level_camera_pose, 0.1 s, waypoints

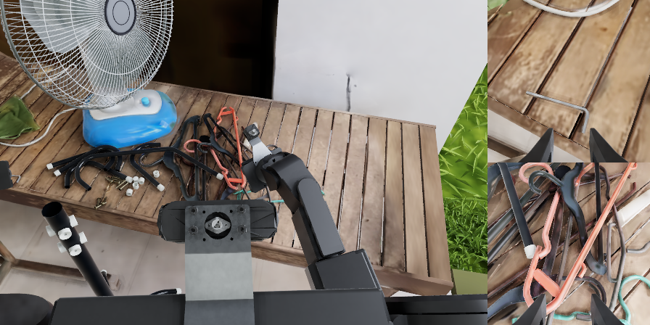R 13 707 624, -41 64 65, 83 -4 56, 31. L -608 751 640, -15 70 70, 98 -1 22, 25. Camera 802, 0 74 67, 100 0 0
R503677406459564565583496556031 L348688410485570570598499522025

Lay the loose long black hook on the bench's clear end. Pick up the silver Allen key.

R494678411454568557576497565032 L348690412485570570598500521026
